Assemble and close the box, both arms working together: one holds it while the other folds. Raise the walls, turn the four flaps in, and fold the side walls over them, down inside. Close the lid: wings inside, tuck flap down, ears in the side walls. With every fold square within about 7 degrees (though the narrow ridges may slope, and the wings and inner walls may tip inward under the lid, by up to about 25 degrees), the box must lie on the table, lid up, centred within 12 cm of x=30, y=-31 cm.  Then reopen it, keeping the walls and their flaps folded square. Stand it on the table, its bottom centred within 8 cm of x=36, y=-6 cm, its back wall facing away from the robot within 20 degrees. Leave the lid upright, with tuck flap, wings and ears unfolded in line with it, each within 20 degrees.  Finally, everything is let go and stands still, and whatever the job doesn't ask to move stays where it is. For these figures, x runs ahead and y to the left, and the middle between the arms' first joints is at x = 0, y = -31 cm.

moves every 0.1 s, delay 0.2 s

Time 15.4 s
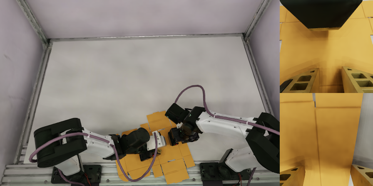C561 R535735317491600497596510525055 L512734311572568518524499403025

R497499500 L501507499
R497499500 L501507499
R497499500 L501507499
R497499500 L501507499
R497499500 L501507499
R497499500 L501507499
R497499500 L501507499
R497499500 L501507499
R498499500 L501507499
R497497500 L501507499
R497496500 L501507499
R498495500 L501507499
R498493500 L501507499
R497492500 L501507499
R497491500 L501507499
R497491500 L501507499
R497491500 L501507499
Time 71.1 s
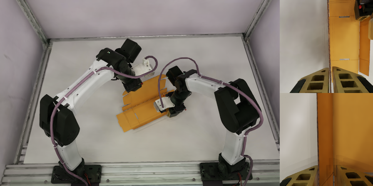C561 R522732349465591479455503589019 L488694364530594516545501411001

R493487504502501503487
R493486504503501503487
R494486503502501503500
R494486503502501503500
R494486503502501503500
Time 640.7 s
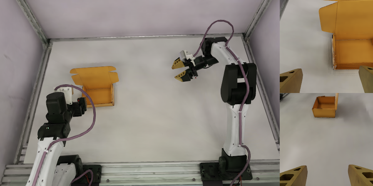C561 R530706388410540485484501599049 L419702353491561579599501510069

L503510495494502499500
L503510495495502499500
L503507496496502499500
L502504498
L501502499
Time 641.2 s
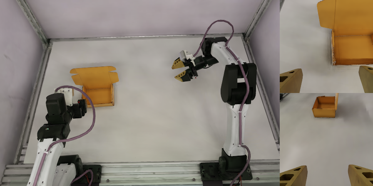C561 R530706388410540485484501599049 L420703352493563577600501509069

hold
hold
hold
hold
hold
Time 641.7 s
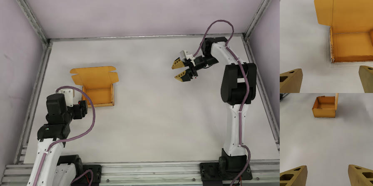C561 R530706388410540485484501599049 L420704351494564576600500507069

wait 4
R487497495500500497500 L499496499501501500500
R473494490500501493500 L498493498502503500500
R469494487500501492500 L498493497502504500500
R462496486500501490495 L500491496501506500508
R462502489499503488495 L502488496502507500508
R469509493497505488500 L503486497503507500505
R468513491498505487500 L504482498505508500505
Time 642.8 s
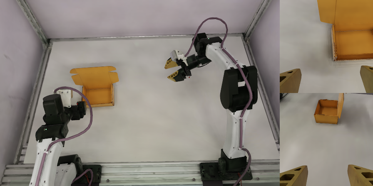C561 R519700384412546486483498598047 L419705350496566575600500506075

R467515490499506487500 L504480498505508500500
R465517487499506486500 L503480498505508500500
R462516486500506486495 L503480498505508500500
R462515488501506486495 L504481498505508500500
R463516489502507486500 L504481497505508500500
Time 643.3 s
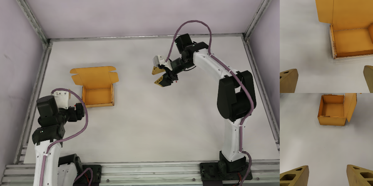C561 R506700377418556486484501599045 L418703348500565576600499501081

R464516490502507486495 L504480497505508500508
R464516490502508486495 L504480497505508500508
R464514490502508486500 L505481497505509500500
R462514496504508487500 L505481497505509500500
R459514502505508487500 L505481496505509500500
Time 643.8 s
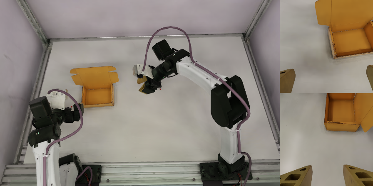C561 R489702367429569487485503599037 L417700347505563577600499495088

R458522505504508487500 L506481496505509500500
R472531508500507488500 L507483497504508500500
R475543504497507485500 L508486499504506500500
R474545502497508483500 L507488500503505500500
R467542501498507482500 L506489500503503500500
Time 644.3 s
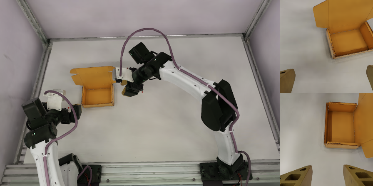C561 R472699363434575495487496599037 L416697346510562578599498489088

R475538497498506485500 L505489500503503501500
R481543497497505487500 L504489500503502501500
R489547501496505489500 L504490500503502501500
R487547507497505491500 L503494500
R491544507498505492500 L502498500
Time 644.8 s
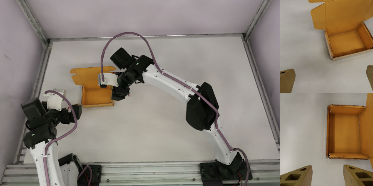C561 R460703360441581496489496599037 L417695345511560579599499487088

R491541504498504493500
R490537502499503494500
R488536503499503494500
R488537503499503494500
R490538504499503494500
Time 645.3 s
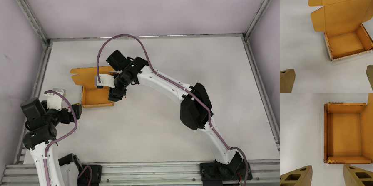C561 R457707362443582497491498600037 L417694345512559580599499486088

R492538503498503494500
R492538503498503494500
R492537503499503494500
R495536502499502494500
R497534502499502494500
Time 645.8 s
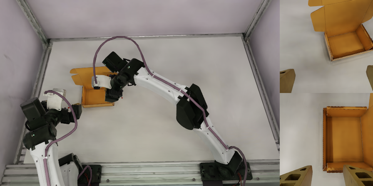C561 R453709362443582497492497600037 L417694345512559580599499486088

R498533503499502494500
R499533504499502494500
R499533504499502494500
R500531502498502494500
R500522501499502496500
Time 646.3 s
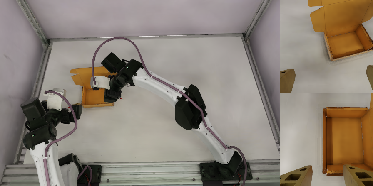C561 R452710362443582498492497600037 L418694345512559580599499486088

R499508501
R498498501
R498496501
R498496501
R498496501
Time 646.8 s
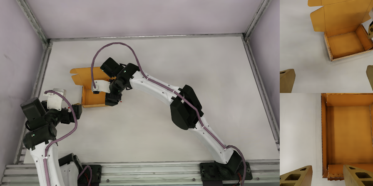C561 R453719362449586497494500600037 L418694345512559580599499486088

R498496501
R498496501
R498496501
R499496501
R499496501
R500497500
R500497500
R500497500
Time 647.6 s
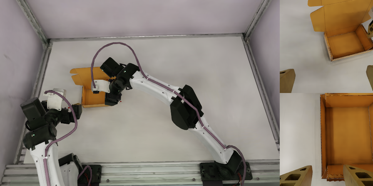C561 R452719362448585498494499600037 L418694345512559580599499486088

R500498500
R500498500
R494505497500500500495
R489512494500500500495
R488513494500500500494
R487519496500500500494
R490525499499501499495
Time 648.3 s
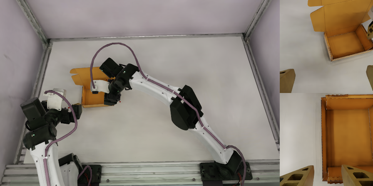C561 R451718361447585498493499600032 L418694345512559580599499486088

R491529503
R493531503499502497500
R493528503499501497500
R493524502
R494518502
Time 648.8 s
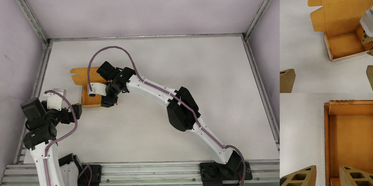C561 R448721360446584498493498600027 L418694345512559580599499486088

R496520501
R495522501
R496522501
R498521501498501497495
R500520501497501497495
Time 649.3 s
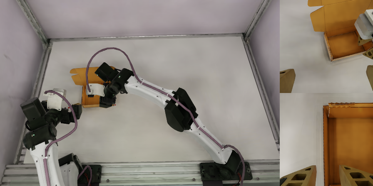C561 R445723361446584498493498600027 L418694345512559580599499486088

R500518502496501497494
R502518502495501497494
R505520500493501495494
R508522497491501494494
R508523495491500494494
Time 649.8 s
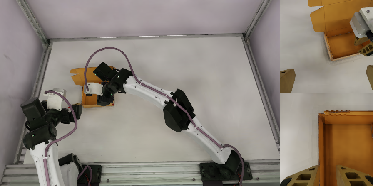C561 R442723362443582499493496600017 L418694345512559580599499486088

R510524493491500494495
R511524493491500494495
R510523494492500495495
R509520496493500495495
R507513499496501497500
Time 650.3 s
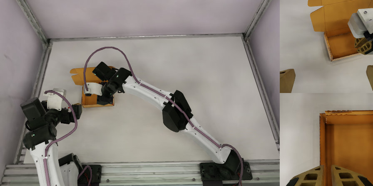C561 R442724361445583496493500600005 L418694345512559580599499486088

R505507500498501498500
R503504499
R502503498
R501502498
R501502498
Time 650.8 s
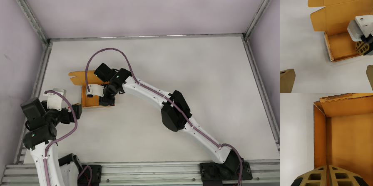C561 R444728361447585493494504600000 L418694345512559580599499486088

hold
hold
R498494501
R498493502
R498493502
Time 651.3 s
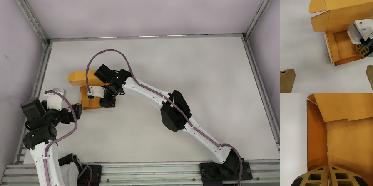C561 R445730360449585492494506600000 L418694345512559580599499486088

R498494502
R499492502
R500491502
R501490502
R501489502
R502488503
R502486503
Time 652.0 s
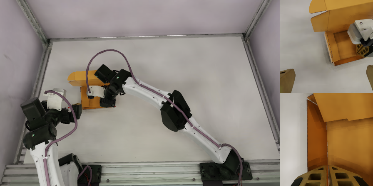C561 R445730360449585492494506600000 L418694345512559580599499486088

R503485503
R504484504
R505483504
R505482505
R506480505
R506479505
R506478505
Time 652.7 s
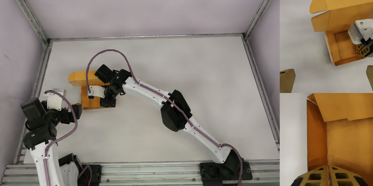C561 R445730360449586492494506600000 L418694345512559580599499486088

R506477505
R506477504
R506477504
R507476504
R507475504
